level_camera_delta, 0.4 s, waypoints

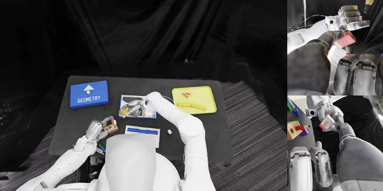R -127 1002 336, -66 0 -75, 47 -77 -42, 53, tips -51 -66 201, -49 -129 201, -22 -77 99, -3 -78 93, 16 -85 82. L -182 997 295, 80 34 50, -24 -57 78, 21, tips -46 77 196, -48 108 195, -28 75 100, -8 77 94, 9 86 86. Camera 1154, 0 90 43, 100 0 0

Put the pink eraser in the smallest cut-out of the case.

R496500497497500502503t500499500i500500500m500500500 L506500501500500498493t500500500r500500500l500500500
